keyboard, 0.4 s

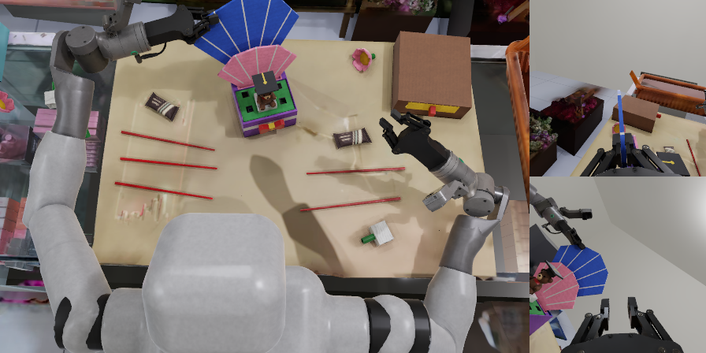R 235 806 373, -77 -42 47, 57 -79 24, 22. L -105 767 580, 96 -3 29, 27 -20 -94, 5. Camera 1040, -1 95 31, 100 1 0

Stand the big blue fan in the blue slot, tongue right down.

L> d6 f1 e1 j1 x5
